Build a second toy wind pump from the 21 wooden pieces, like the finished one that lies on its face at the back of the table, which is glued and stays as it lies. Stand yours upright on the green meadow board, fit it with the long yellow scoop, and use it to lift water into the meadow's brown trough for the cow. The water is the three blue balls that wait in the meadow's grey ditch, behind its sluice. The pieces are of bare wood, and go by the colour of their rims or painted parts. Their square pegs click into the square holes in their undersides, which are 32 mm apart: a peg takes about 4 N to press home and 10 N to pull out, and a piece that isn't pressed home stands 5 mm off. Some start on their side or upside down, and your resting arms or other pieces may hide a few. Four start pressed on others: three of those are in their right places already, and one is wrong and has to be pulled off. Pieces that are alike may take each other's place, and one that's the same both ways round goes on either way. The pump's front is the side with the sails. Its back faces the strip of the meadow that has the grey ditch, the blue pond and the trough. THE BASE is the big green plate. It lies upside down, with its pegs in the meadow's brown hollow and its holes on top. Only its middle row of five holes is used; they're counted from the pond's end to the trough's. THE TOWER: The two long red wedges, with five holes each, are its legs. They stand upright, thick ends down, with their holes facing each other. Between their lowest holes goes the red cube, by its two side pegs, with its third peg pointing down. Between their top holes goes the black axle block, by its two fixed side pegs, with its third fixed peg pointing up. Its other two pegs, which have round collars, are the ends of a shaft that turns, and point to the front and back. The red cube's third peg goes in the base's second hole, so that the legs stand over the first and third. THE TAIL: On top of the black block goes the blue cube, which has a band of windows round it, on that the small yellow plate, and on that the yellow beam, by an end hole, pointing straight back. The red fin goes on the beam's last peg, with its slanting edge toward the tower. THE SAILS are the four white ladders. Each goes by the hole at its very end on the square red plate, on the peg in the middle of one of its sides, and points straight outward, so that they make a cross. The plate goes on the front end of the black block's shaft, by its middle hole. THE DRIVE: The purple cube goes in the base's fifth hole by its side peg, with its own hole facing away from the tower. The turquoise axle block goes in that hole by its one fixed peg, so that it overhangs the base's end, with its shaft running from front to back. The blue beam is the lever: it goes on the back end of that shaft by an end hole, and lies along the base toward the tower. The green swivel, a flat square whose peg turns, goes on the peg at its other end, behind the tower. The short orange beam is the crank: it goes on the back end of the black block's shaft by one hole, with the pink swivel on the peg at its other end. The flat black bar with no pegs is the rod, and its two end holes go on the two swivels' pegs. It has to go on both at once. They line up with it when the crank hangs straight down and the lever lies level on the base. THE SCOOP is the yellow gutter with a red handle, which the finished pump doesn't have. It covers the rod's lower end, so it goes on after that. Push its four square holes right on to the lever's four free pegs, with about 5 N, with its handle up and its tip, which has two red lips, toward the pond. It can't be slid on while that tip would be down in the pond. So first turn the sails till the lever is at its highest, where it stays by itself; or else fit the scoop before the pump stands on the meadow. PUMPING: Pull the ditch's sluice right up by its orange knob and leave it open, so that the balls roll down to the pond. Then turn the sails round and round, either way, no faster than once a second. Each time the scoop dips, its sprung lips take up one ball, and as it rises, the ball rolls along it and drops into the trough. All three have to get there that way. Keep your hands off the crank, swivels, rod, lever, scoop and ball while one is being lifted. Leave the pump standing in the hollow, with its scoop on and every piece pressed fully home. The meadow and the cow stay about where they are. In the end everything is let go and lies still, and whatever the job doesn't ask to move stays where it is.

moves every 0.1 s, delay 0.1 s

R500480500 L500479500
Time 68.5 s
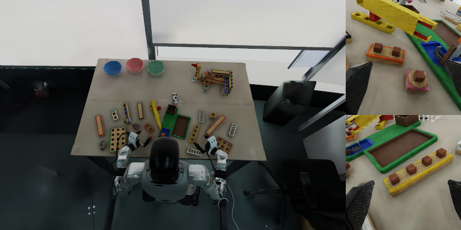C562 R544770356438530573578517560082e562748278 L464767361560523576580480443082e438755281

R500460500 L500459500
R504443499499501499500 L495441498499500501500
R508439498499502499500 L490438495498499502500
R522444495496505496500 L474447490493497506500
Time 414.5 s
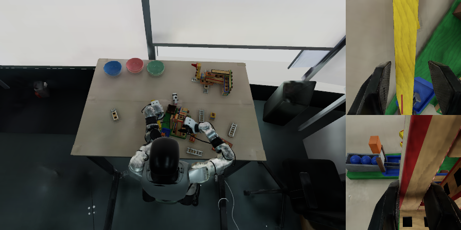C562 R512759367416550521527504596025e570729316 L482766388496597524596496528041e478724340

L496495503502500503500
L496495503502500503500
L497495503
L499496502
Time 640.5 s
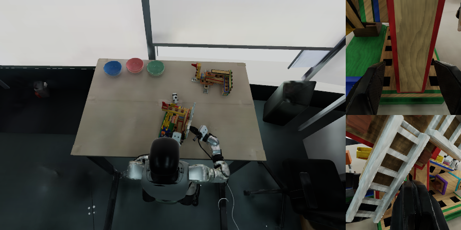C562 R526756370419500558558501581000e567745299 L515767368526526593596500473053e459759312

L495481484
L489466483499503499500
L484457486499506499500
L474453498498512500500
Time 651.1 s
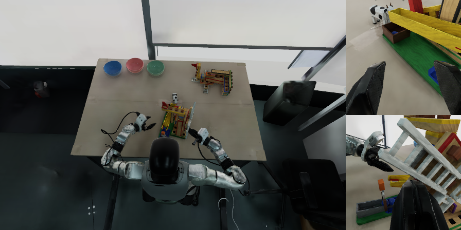C562 R522730357419501558558499581000e578723289 L475757380574533558562498422053e425739311

R509470533
R512481536498502501500
R510493528497502501500
R511503529496502501500
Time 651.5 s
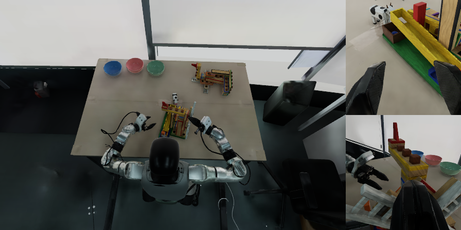C562 R525720368419499558558498581000e578721298 L475757380574533558562498422053e425739311

R511506534497501501500
R509505529
R511516529497502498500
R511521530
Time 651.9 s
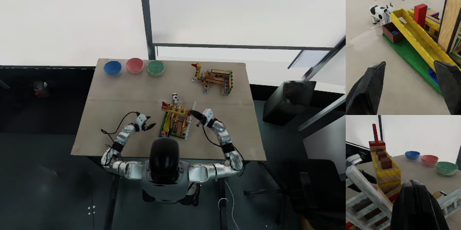C562 R527721378419499558558501581000e575724306 L475757380574533558562498422053e425739311

R508515526
R508522522
R507526521
R505521517
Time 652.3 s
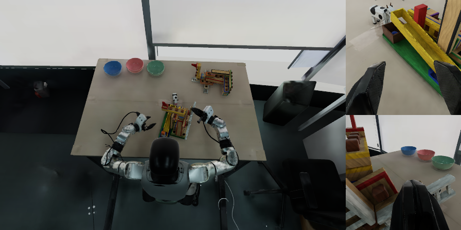C562 R529729386419500559559503581000e572729312 L475757380574533558562498422053e425739311

R505526512
R503531508
R501525506
R501526499
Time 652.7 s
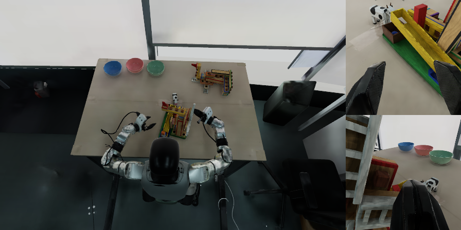C562 R531740389420501560560502580000e568734315 L475757380574533558562498422053e425739311

R499530492
R497525493
R495522487
R493523480
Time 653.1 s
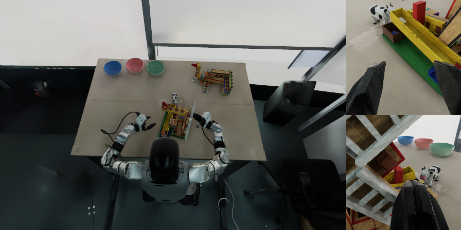C562 R531749387420501560560502580000e566739313 L475757380574533558562498422053e425739311

R492518482
R489510478503497500500
R488508471502498500500
R488506474502497500500
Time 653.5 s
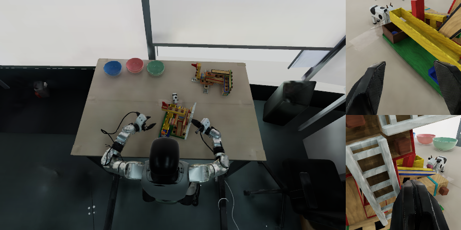C562 R530757378421502561561503579000e567742306 L475757380574533558562498422053e425739311

R487497473503497500500e505503477
R487493468503498501500e507500473
R488492473502498501500
R489482475503498500500
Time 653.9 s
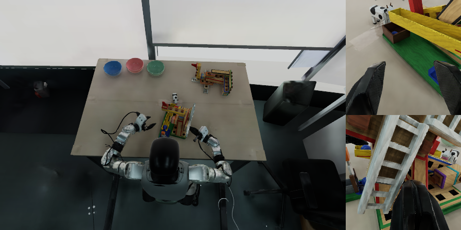C562 R526758367420502560560503580000e570741296 L475757380574533558562498422053e425739311

R488476472503498501500
R488467469502498501500
R488459473502499502500
R491453483502499502500
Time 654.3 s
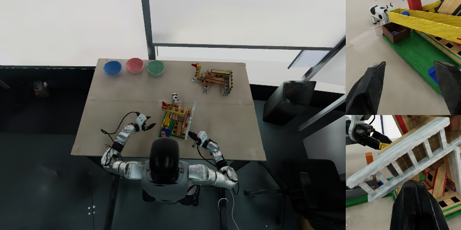C562 R523749357419503559559501581000e574734289 L475757380574533558562498422053e425739311

R492450491502499503500
R496450502502500503500
R500452509
R504457520
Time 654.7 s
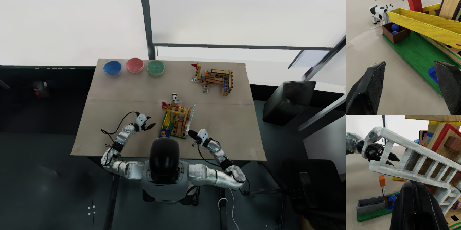C562 R522733356419502558558499581000e578723289 L475757380574533558562498422053e425739311

R506461527
R509471535
R512482538
R511494528497502501500
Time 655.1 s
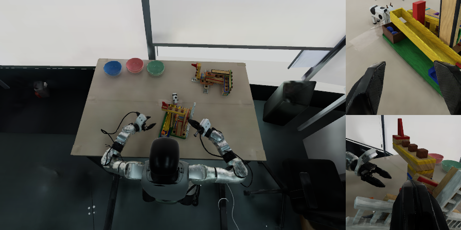C562 R524719367418498558558497581000e578719296 L475757380574533558562498422053e425739311

R512506529495502500500
R511508534497501500500
R510506530
R511517528498502498500
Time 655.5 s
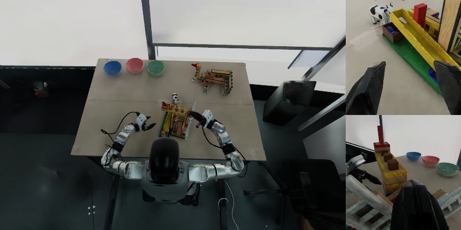C562 R527720377419498558558501581000e576723305 L475757380574533558562498422053e425739311

R511521530
R508515525
R509522522
R507527520
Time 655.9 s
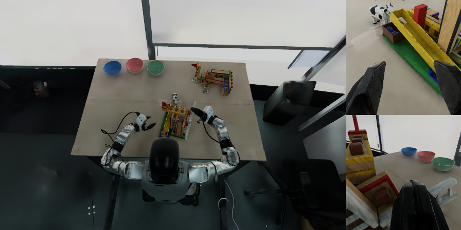C562 R529727385419500559559502581000e572727312 L475757380574533558562498422053e425739311

R505522517
R505526510
R503531506
R501525504
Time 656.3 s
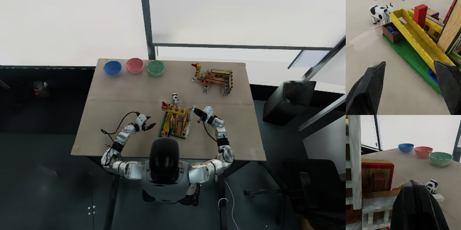C562 R531737389419499559559502581000e569732315 L475757380574533558562498422053e425739311

R500527498
R498530491
R497525492
R495521486
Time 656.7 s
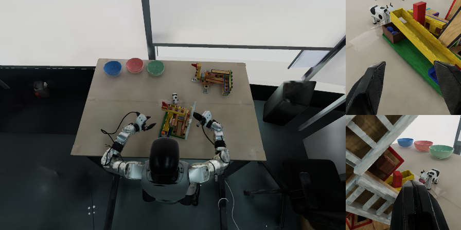C562 R531748387420500560560502580000e567737313 L475757380574533558562498422053e425739311

R493522479
R492517481
R489509477502498500500
R487508470
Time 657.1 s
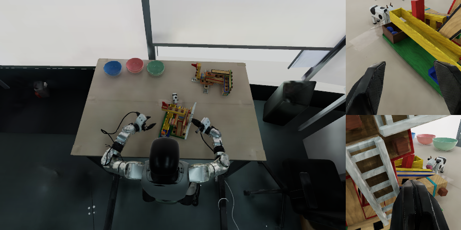C562 R530755380421501561561502579000e567741308 L475757380574533558562498422053e425739311

R488505474502497500500e504507479
R487496474503497500500e505503478
R489491472502498500500
R489490474502498500500
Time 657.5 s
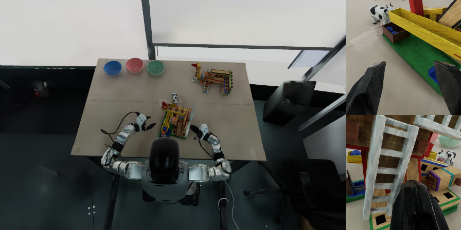C562 R527758369420502560561502580000e569741299 L475757380574533558562498422053e425739311

R488482474503498501500
R488476470503499501500
R489474474503498501500
R490475483503498502500
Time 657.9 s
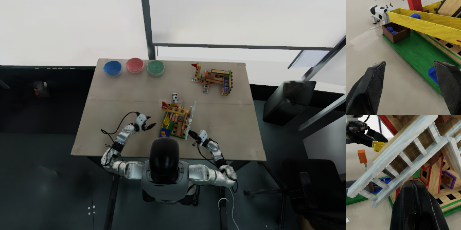C562 R524753359419503559559501581000e573737291 L475757380574533558562498422053e425739311

R494483494502499502500
R498492498
R499497500
hold
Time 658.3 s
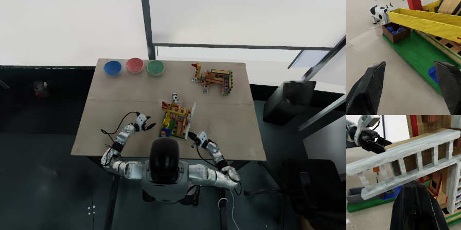C562 R522749358419501558558500581000e574734289 L475757380574533558562498422053e425739311

hold
hold
R509501498
R518503494500501501500
R531503494498505498500
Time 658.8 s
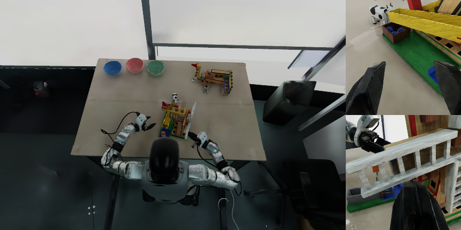C562 R525750357419501559559501581000e575733288 L475757380574533558562498422053e425739311

R538501496496509496500
R528498499498507496500
R526496504497509496500
R529497507495512493500
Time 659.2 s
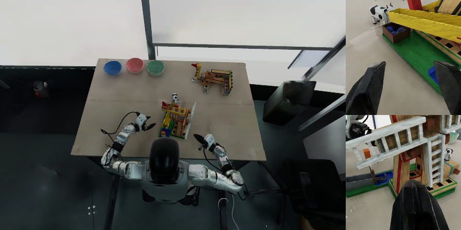C562 R536750355425508566566502575000e577726284 L475757380574533558562498422053e425739311

R523498505495510495500
R520497506496509496500
R521498507496510495500
R522500506495510494500
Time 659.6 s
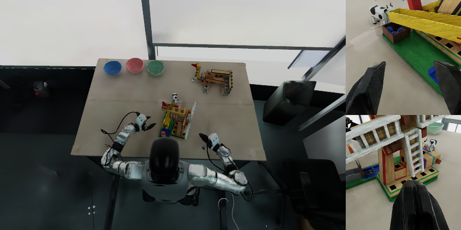C562 R544751356435519573575502566000e578720283 L475757380574533558562498422053e425739311

R514498505497507497500
R512498505498506498540
R512499504498505497540
R513500504498505497540
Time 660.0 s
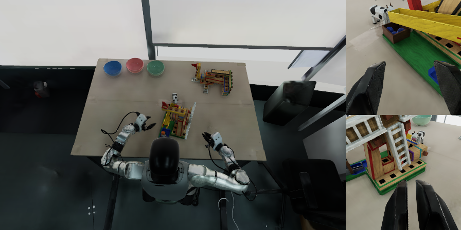C562 R549750357441524577580502560029e578715282 L475757380574533558562498422053e425739311

R512500504498505497540
R512500503498505497527
R512501503498505497512
R511500503498505497500e500497497
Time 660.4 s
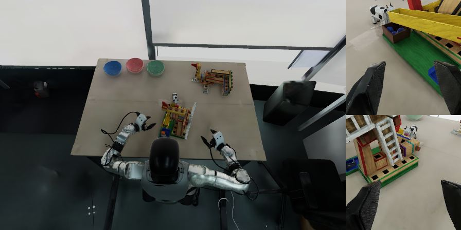C562 R552750357446528579583501556067e578712282 L475757380574533558562498422053e425739311

R508500503499503498500
R505500502
R504500501
R504501500
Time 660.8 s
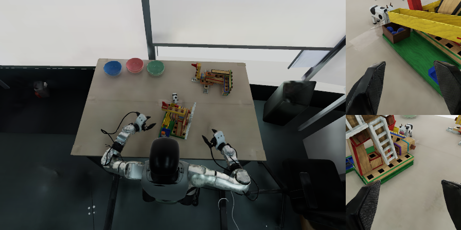C562 R553750358448530580584500555067e578712282 L475757380574533558562498422053e425739311

R504501501
R502501500
hold
hold
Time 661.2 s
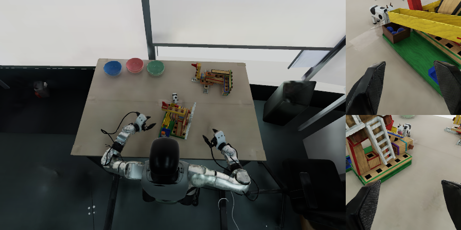C562 R554750358449530581584500554067e578712282 L475757380574533558562498422053e425739311

hold
hold
hold
hold
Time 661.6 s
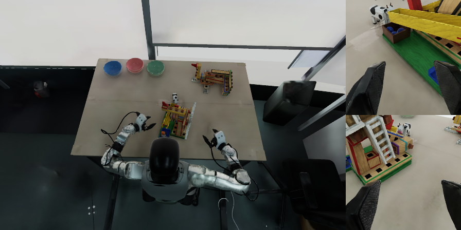C562 R554750358449530581584500554067e578712282 L475757380574533558562498422053e425739311

hold
hold
hold
hold
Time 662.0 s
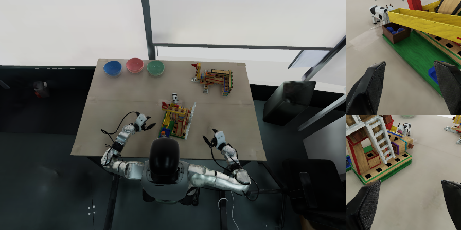C562 R554750358449530581584500554067e578712282 L475757380574533558562498422053e425739311

hold
hold
hold
hold
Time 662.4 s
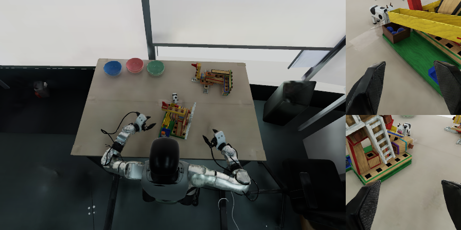C562 R554750358449530581584500554067e578712282 L475757380574533558562498422053e425739311

done
